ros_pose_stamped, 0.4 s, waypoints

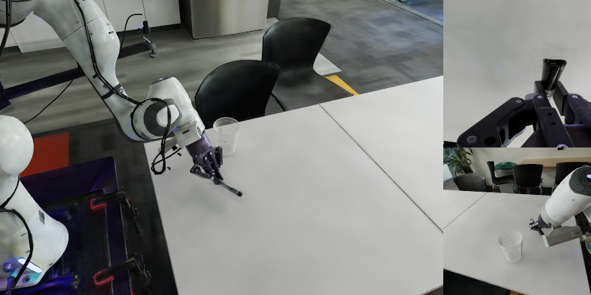R 490 83 43, 29 -46 -84, 85 53 1, 16. Camera 297 -445 761, 26 65 -71, 93 -36 1
pose: {position: {x: 0.4902, y: 0.0827, z: 0.0433}, orientation: {x: 0.465, y: 0.838, z: -0.135, w: 0.251}}
gripper: {position: 0.0160}

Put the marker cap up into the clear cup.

pose: {position: {x: 0.5173, y: 0.2138, z: 0.1739}, orientation: {x: 0.484, y: 0.866, z: -0.063, w: 0.106}}
gripper: {position: 0.0003}
